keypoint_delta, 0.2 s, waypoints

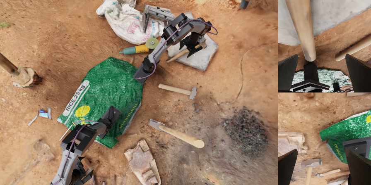R -309 927 -277, 2 100 2, -59 0 81, 87. L 341 1019 485, 3 98 -21, 51 -20 -84, 87. Camera 1160, 0 98 17, 100 0 0

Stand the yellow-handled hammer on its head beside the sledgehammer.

R500500500503500497497500504 L501506518495513515493495528
